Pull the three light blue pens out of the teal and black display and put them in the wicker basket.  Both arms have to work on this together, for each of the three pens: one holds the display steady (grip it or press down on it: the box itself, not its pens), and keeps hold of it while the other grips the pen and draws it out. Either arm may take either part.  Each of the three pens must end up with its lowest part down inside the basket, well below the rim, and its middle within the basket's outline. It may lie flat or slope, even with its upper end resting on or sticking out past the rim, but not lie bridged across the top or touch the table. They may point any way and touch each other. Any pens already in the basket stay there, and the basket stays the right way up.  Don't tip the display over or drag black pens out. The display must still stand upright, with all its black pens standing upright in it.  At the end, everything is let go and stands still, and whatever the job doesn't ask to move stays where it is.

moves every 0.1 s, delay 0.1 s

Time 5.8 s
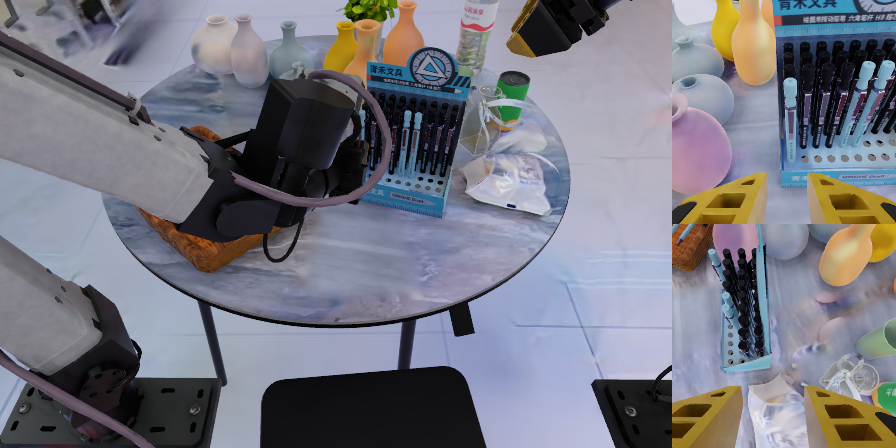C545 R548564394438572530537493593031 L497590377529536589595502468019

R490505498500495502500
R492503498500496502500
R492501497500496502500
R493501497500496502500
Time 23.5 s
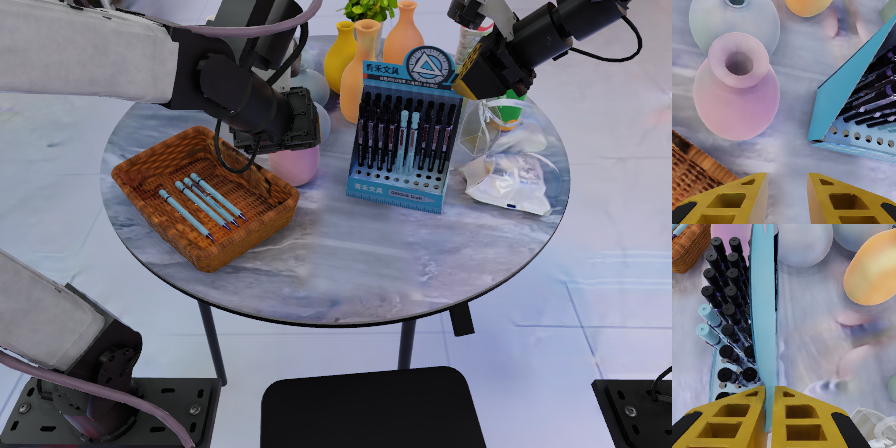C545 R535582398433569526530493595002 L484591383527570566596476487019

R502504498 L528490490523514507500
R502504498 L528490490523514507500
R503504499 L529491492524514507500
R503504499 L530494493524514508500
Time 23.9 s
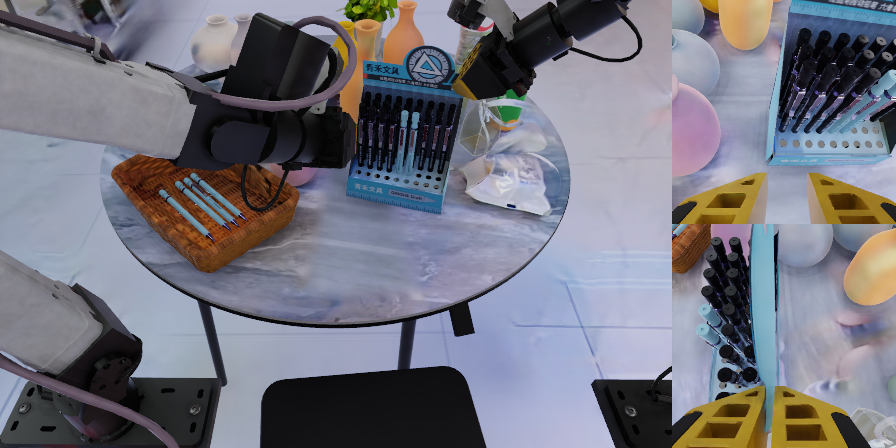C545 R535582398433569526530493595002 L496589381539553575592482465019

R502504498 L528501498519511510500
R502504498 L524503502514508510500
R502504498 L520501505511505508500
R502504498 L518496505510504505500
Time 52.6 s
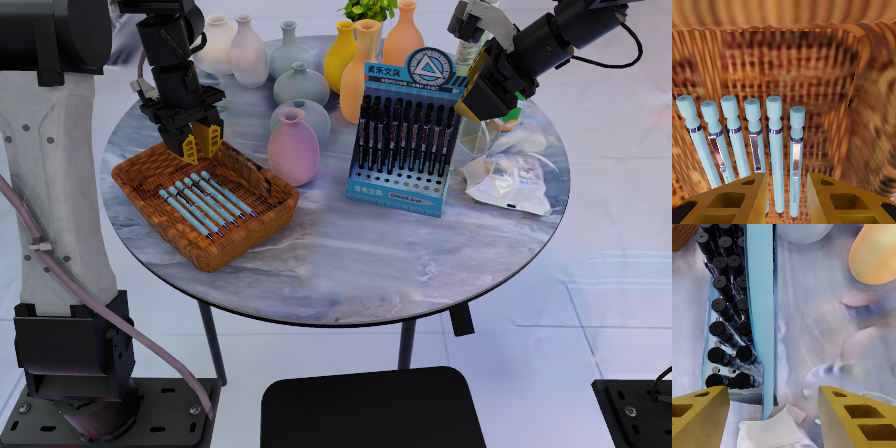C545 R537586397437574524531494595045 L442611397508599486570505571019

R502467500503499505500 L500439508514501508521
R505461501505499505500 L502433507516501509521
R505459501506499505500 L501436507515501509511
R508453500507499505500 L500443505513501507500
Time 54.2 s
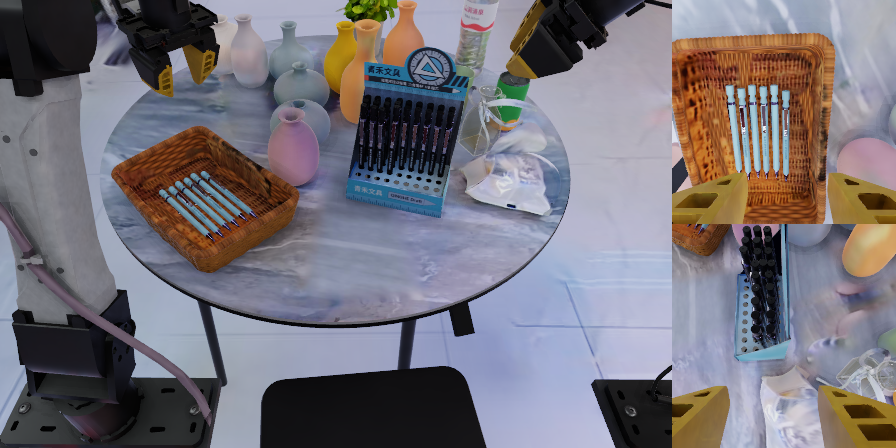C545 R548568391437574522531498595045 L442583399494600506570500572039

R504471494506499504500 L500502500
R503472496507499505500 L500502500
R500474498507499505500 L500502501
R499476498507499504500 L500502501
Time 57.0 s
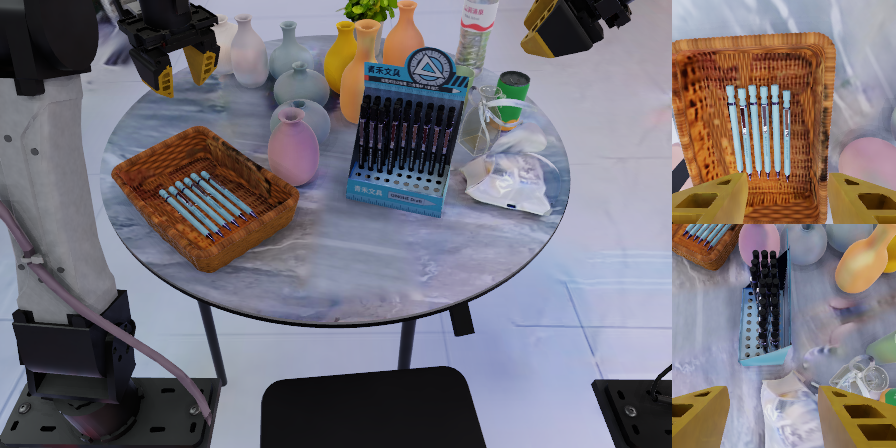C545 R549560389434570525530494595045 L442583400494600505571501571039

done
